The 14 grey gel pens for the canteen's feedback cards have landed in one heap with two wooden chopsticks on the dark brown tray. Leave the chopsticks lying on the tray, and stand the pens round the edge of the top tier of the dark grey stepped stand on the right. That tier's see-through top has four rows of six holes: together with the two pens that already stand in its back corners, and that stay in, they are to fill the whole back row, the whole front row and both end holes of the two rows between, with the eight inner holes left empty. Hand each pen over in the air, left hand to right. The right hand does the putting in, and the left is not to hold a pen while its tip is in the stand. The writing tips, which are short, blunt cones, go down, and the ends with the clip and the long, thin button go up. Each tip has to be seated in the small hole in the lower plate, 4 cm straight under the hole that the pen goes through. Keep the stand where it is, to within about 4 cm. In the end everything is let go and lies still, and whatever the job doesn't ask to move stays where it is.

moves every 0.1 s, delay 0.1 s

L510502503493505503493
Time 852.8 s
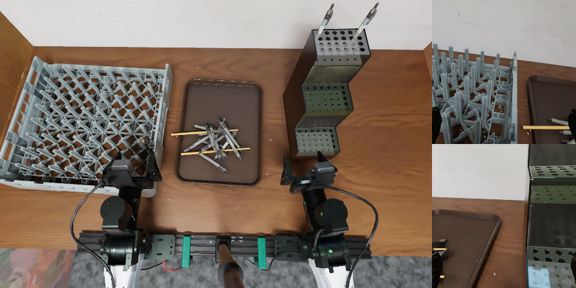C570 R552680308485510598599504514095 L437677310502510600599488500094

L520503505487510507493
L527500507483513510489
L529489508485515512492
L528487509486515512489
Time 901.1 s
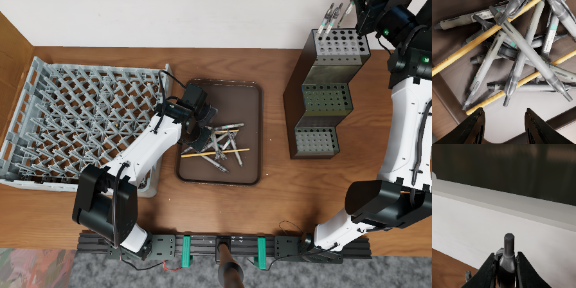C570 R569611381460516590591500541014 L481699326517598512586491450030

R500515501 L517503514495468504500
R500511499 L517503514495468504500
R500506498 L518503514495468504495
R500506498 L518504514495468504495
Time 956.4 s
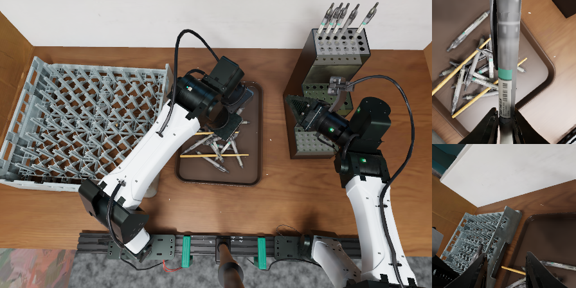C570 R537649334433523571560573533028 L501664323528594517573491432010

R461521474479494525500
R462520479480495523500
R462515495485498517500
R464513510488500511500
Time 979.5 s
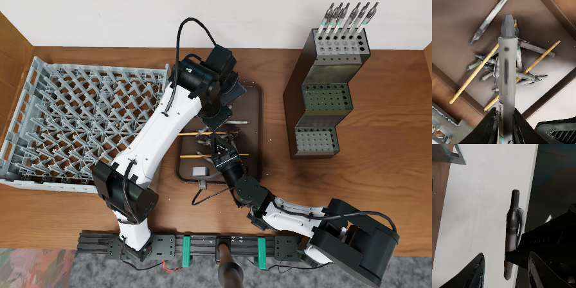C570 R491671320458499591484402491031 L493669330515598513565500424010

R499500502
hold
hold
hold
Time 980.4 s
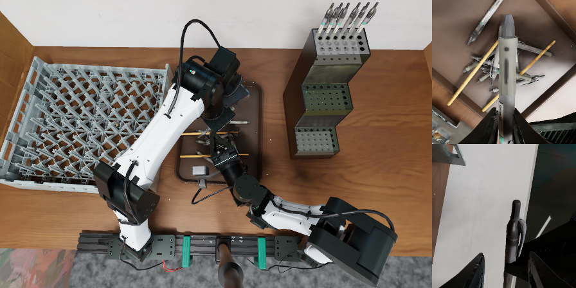C570 R491671321458499591484402491031 L495669329515598512562500422010

L516505485499506501491
L515506486499506501491
L509506490499504501491
L503506495
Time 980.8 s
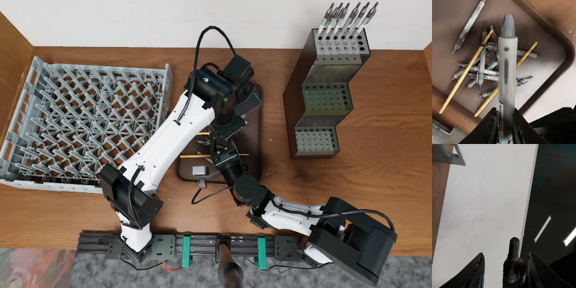C570 R491671321458499591484402491031 L502669324516598511556500417010

L499506498
L498506499
L498506499
L498506499
L499504500
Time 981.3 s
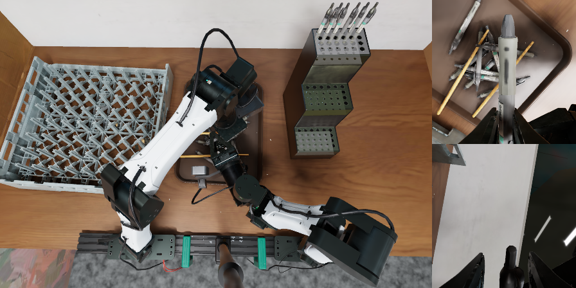C570 R491671321458499591484402491031 L502670323516598510555500417010

hold
hold
hold
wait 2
R500500500500501500469
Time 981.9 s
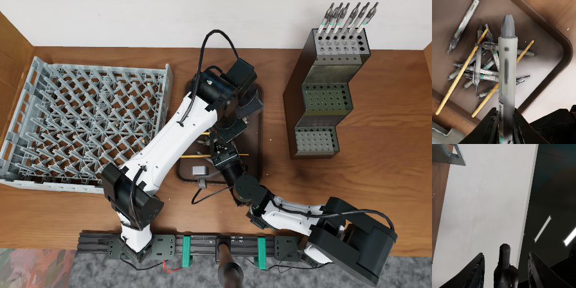C570 R491671321458499591484402491031 L502671323516598510555500417010

R500500500500501500469
R500500500500500499487
R499500500500500499487
R499500500500500499487
L500499500500500500515
L500499500500500500515
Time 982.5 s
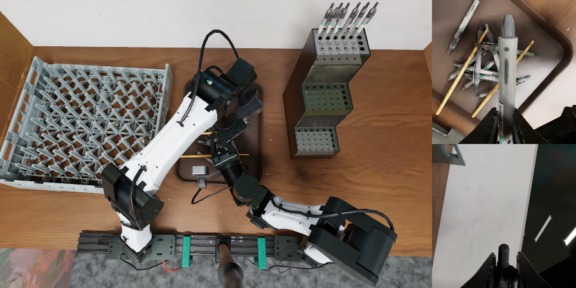C570 R491671321458499591484402491014 L502671323516598510555500417011

L500499500500500500512
hold
hold
hold
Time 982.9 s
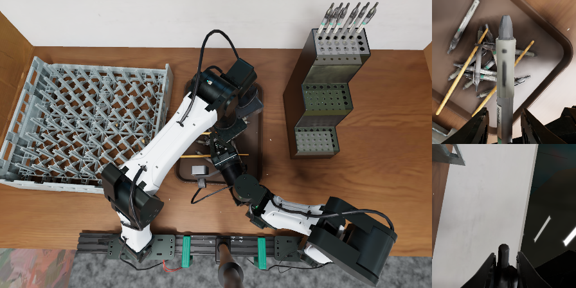C570 R490671321458499591483402491014 L502671323516598510555500417024

L497482498500500499506
L494464495500500499506
R521496499495500509490 L498466499502500498500
R542492498490501517490 L502479504504500497500
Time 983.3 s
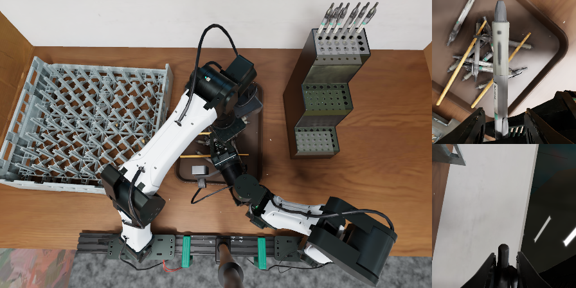C570 R491671321458500591483402492014 L501665321515599509555499417029

R556478496487501525490 L501494503
R554469492486500530490 L500498502
R546459489486498533490 L500498502
R540452488486498534490 L500498502
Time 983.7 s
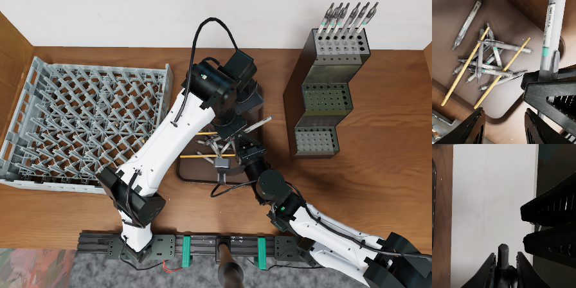C570 R509664321464505593500400506014 L501662322516598511555500417029

R534445493486497535490 L493517515502510497500
R531435498488498537490 L486536529503519495500
R528437505488497537490 L477553533501527494500
R525443509488496536490 L476554529501532493500
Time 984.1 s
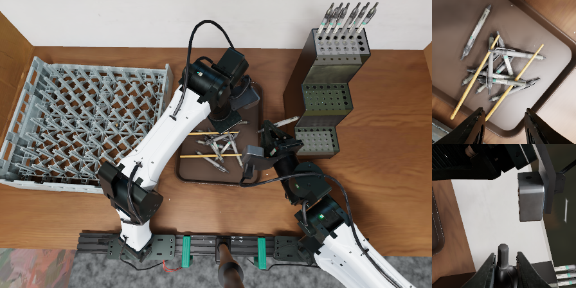C570 R525649320467510594529407520014 L498670330519597512549501413029

R521448516487495535490 L481553526501536491500
R517454522486494534490 L485557525500538491500
R515459527485493533490 L493543512499530493500
R515461528485493533490 L500524500499520495500
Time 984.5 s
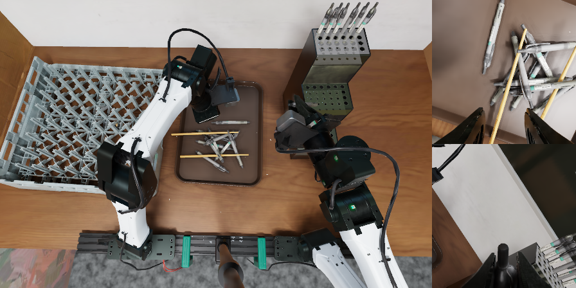C570 R537631328468510594558424528014 L489687343528596507523501403029

R516459528485493533490 L506505493500512495500
R516458529485494532490 L508500494500507495500
R517456528486495532490 L507500494499505496500
R518456528487495532490 L506500494499504497500
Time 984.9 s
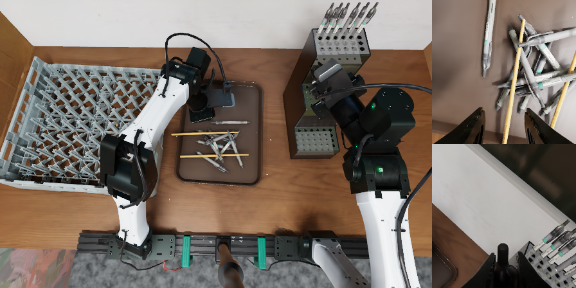C570 R547619340465516592578450538014 L488691343530595504512500401029

R520458529486496532490 L504501495499502498500
R520460530485496532490 L503501496
R516470535487496528490 L502499497
R512480540490497524490 L502497499
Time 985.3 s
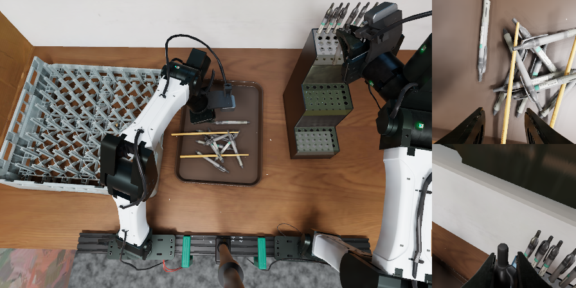C570 R556605352461518591589481542014 L489692342532595502510498401029

R505502547492497517490 L501497499
R501517552494497511490 L501497499
R499521547497498507490 L501497500
R497518539499498504490 L500497500
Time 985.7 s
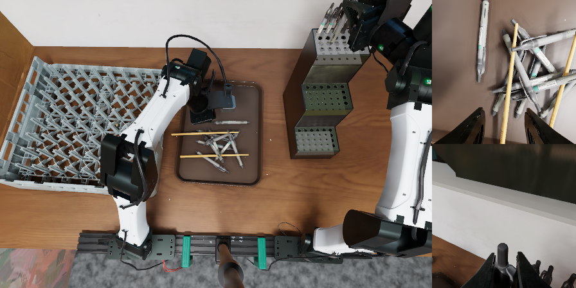C570 R560606368458518589590498543014 L489692342533595502510498401029

R494507520500498503490 L500497500
R494498508 L500497501
R495493501 L500498500
R495494501 L500498500
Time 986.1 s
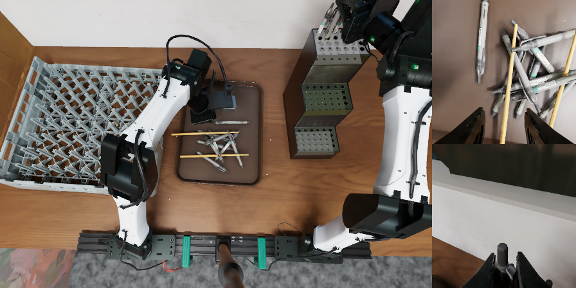C570 R560611375457519588590501543014 L490692342533595501510498400029

R495496501 L499498500
R495496501 L499498500
R496498501
R498498501
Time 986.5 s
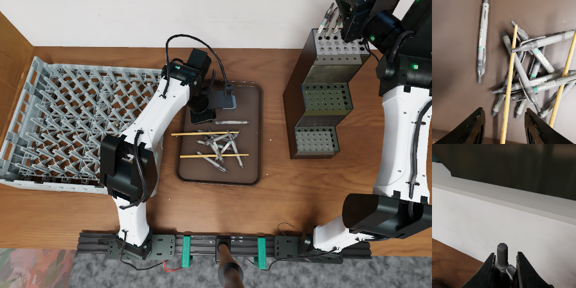C570 R560610376457517588590501544014 L490691342533594502510499400029

hold
hold
R499503501
R499503501
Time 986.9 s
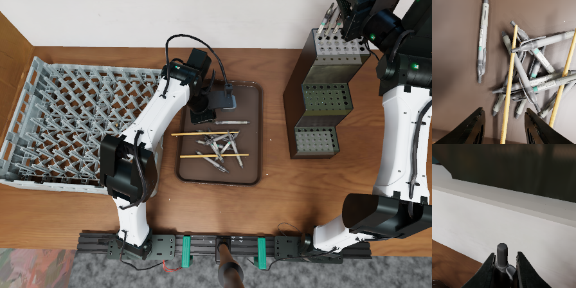C570 R559609376456517588590501544014 L490691342533594502510499400029

R499502500
hold
R500502500
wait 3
R500503503 L516515508503501506500
R499504506501500499490 L532530516506502512500
R499506508 L545544522508503517500
R499509507 L546555526508502520500
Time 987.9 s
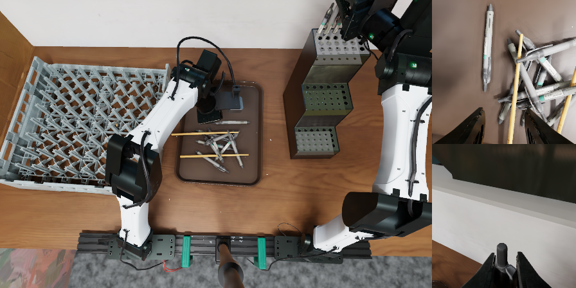C570 R559609377456516588589500545014 L496694343528596506507505400029

R500510505 L540555530509501521495
R500511504 L537551532510500521495
R501515503 L522543527508499515500
R501517503 L508540519505498510500
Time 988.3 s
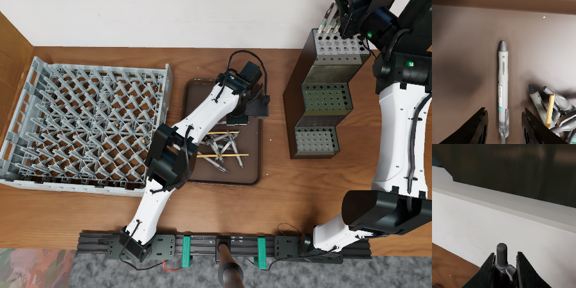C570 R558609378455514588589499545014 L513710350511598514500514401025

R502519502497501500490 L498527512503497506500
R502517501 L498516512503498504500
R501512499 L498511508501498503500
R501507498 L498511507
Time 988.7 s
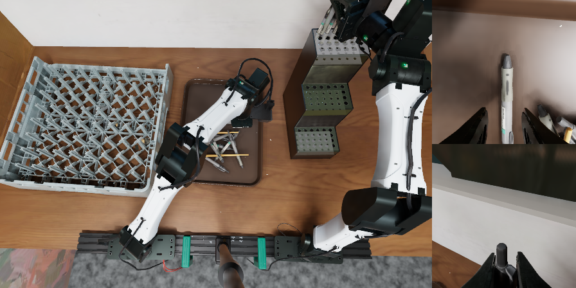C570 R559613379455515588589500545014 L514715352505598517500517401025

R501504497 L499511507
R501503497 L498513506
R501503497 L498512503
R501502497 L498507501
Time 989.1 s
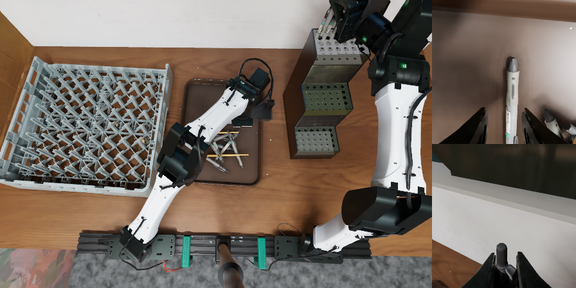C570 R559614379455516588589501545014 L514717353504598517500517401025

R501500497 L499501502
R501497497 L500498502
R500496497 L500499501
R500495497
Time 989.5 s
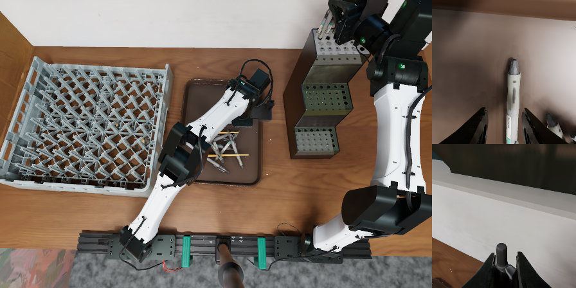C570 R559616379455517588589502545014 L514718353504598517500517401025

R500495497
R500497498
hold
hold
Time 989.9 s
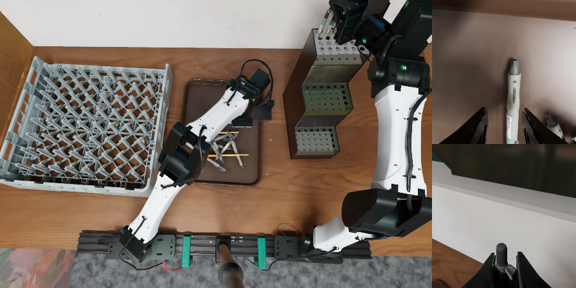C570 R558614378455516588589501545014 L514718353504598517500517401025

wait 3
L498504500
R500502500 L497508500499500501500
R500504501 L496512498497500502500
R500505501 L496515497497500502500
R500504501 L498515497497500502500
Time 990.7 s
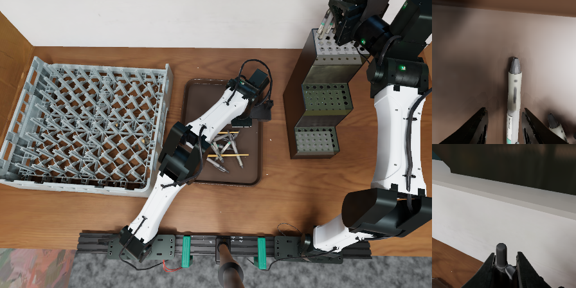C570 R559616379456517588589501545014 L514720353503599516501516401025

R500504502 L499512498
R500504501501500498490 L499509498
R500505502502500496490 L499508498499501501500
R500505501501500496490 L499506498
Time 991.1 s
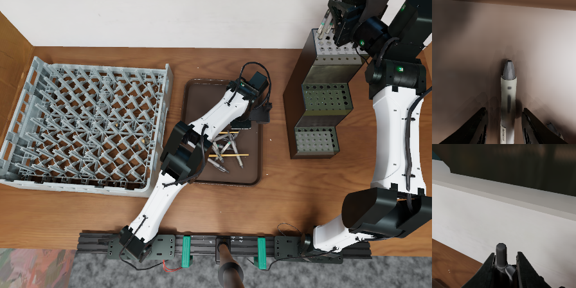C570 R559616379456516588589499545014 L513723353501599514500514401025

R500505501 L499506498
R501505501498501503490 L499506498
R500506501495501508490 L499504498
R501507501495501508490 L499504498
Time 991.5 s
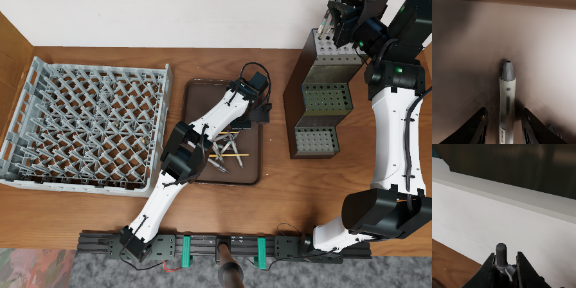C570 R558616379456515588589497545014 L513723353501599514500514401025

R501507501496501507490 L499504498
R501509501497500503490 L499504498
R500506501500500499490 L499504498
R500504500 L499504498
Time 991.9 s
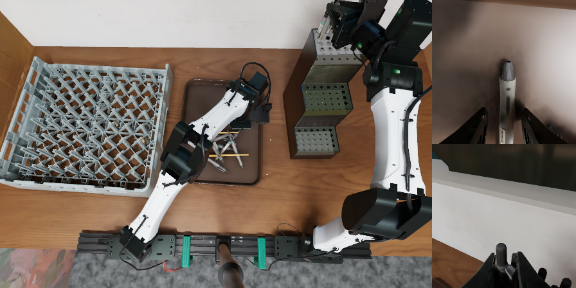C570 R559618379456517588590502544014 L513723353501599514500514401025

R500505500 L499504498
L499503499
L500502499
L500502499
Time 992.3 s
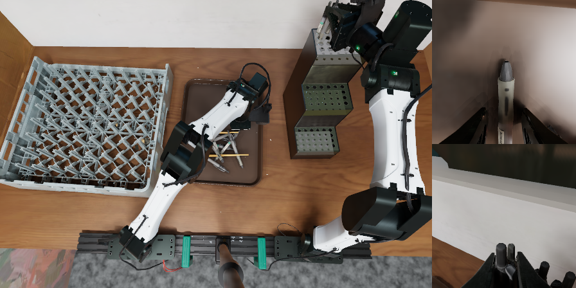C570 R559620379456517588590501544014 L513724353501599514500514401025

L500502499
R500498500 L500502499
L500502499
L500502499
hold
L500502499
L500502499
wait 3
R500502499 L500502499499500500475
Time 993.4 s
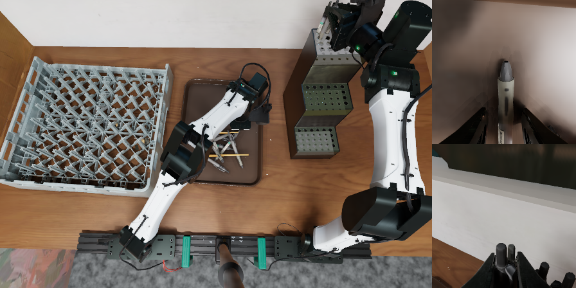C570 R559620379456517588590501544014 L513724353501599514500514401025

R500506499 L500501499499500500475
R500510499 L500500500500500500491
R500514500 L500500500500499500491
R500514501 L501488502502499498491
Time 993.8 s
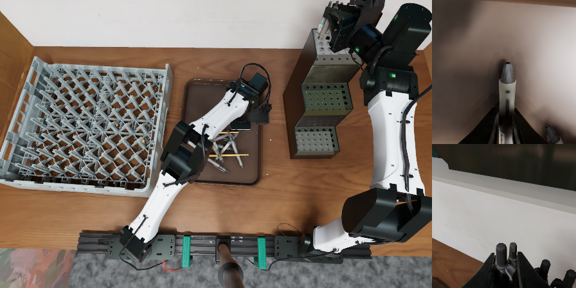C570 R558621378456515589590499544014 L513724352501599513500513401010

R500516501 L503475504504499497491
R500518502 L504461506506499495491
R501521502497500501490 L506447508508499494491
R501520503496500501490 L502429503507495493491
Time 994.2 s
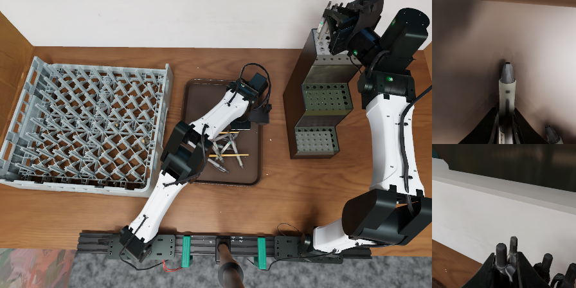C570 R558622378456513589590498544014 L513724352501599513500513401010

R501519503495500501490 L498411499507490491491
R501517504495500501514 L496401496508482487491
R501518504495500501505 L493400493508475484491
R501517504495500501500 L488408485505471484491
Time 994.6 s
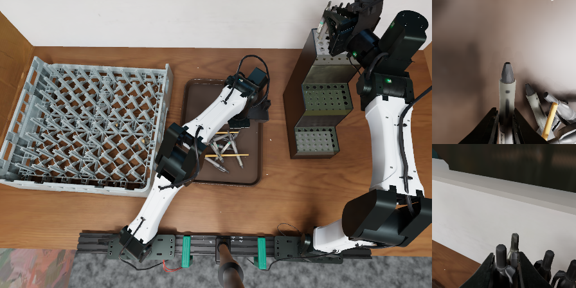C570 R558622378456513589590498544019 L510711349500599512508512401010

R501516504495500501500 L482421476501469485491
R504512492496500501500 L482430473499469486491
R508508480497500501500 L481432471498469485491
R506501465 L481430471498469485491
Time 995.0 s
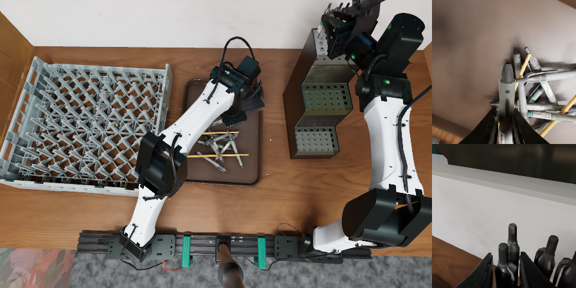C570 R559627377457517589590501544019 L503692342505599512536509407010

R503487453 L481429471499468485491
R494483447505498497504 L489444480501477487491
R488487447506497495500 L496460488502485490491
R482502457508498489500 L499474492502492493491
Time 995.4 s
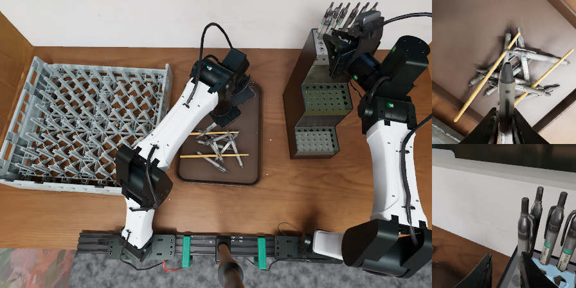C570 R558626363457517589590500544021 L498678335510599511559503419010

R476514466510498483500 L499478494502495494491
R471521473513499478500 L499478495502496495491
R472524477515500475500 L499477495503497495491
R474523478517501473500 L499478497504498495491
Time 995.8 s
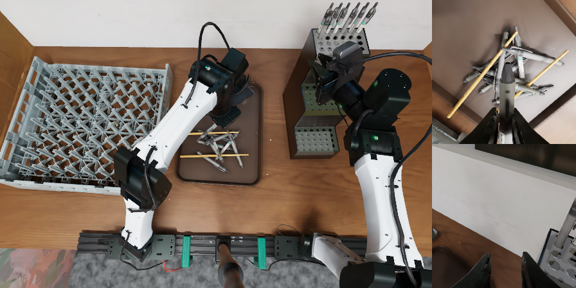C570 R548632350455515588586482547022 L498678334511599509563501422010

R475523478517502472500 L500481499504499496491
R476523479517503472505 L499489499
R477522479518504472505 L500498500
R478523480518504472500 L501501502
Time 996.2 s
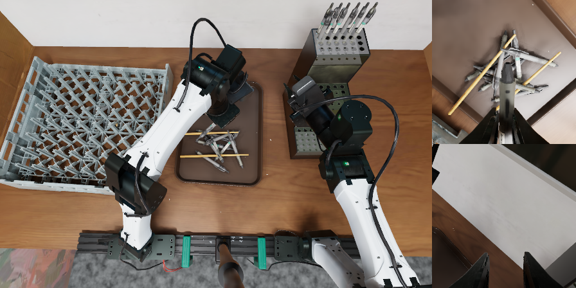C570 R536642342455512588575452545025 L498672333515598513564501423010

R478524481517505472500 L501501502
R479524481517505472500
R480524481517506472500
R481524481517506472500
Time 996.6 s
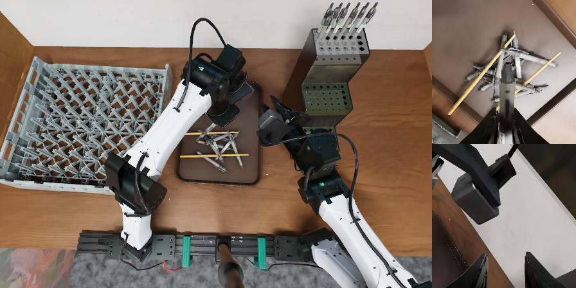C570 R524651333455509589557426536026 L498672333515598513564501423010

R480524482517506472500
R480525482517506471500
R480528483516507471500 L500502501
R480532483515507470505 L500502501
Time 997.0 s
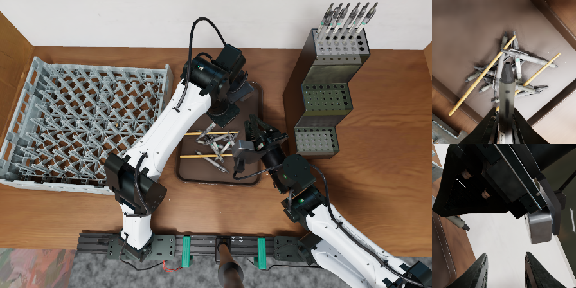C570 R512658325455503589535408520026 L498672334515598513564501423010

R480533483515507470505 L500503500
R480532483515507470500 L500503501
R479533483515507470500 L500503500
R480530489514507471500 L500503500
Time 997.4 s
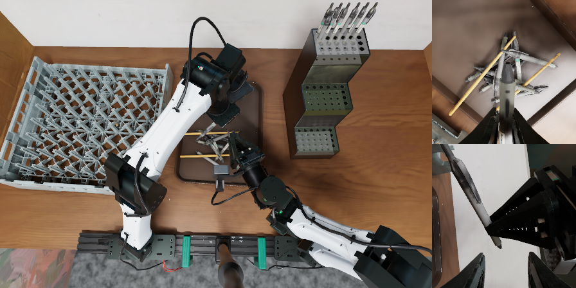C570 R502668317455498589509400503030 L498672334515598513564501423010

R480529494512507473500 L500502500
R483519512509506480500
R483508528506505487500
R486493527505503496500
